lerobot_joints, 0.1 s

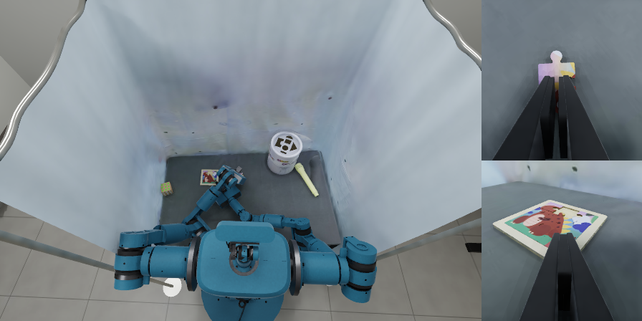R joints 132 -105 -12 48 -46 -39 -69, 512 173 20, 76 59 -28, 62 -79 1, 0. L joints -111 -114 129 -81 8 84 -7, 572 45 19, 39 -27 -88, -57 -82 0, 3. Camera -124 6 1382, 51 2 -86, 4 -100 0
{"right_j1.pos": 131.9, "right_j2.pos": -105.1, "right_j3.pos": -12.2, "right_j4.pos": 48.5, "right_j5.pos": -45.6, "right_j6.pos": -38.6, "right_j7.pos": -68.8, "right_grip.pos": 0, "left_j1.pos": -110.6, "left_j2.pos": -113.6, "left_j3.pos": 128.9, "left_j4.pos": -81.1, "left_j5.pos": 8.0, "left_j6.pos": 83.8, "left_j7.pos": -7.4, "left_grip.pos": 4}

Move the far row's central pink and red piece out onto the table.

{"right_j1.pos": 131.9, "right_j2.pos": -105.1, "right_j3.pos": -12.2, "right_j4.pos": 48.5, "right_j5.pos": -45.6, "right_j6.pos": -38.6, "right_j7.pos": -68.8, "right_grip.pos": 0, "left_j1.pos": -112.1, "left_j2.pos": -110.1, "left_j3.pos": 133.5, "left_j4.pos": -81.3, "left_j5.pos": 4.1, "left_j6.pos": 83.2, "left_j7.pos": -12.0, "left_grip.pos": 23}
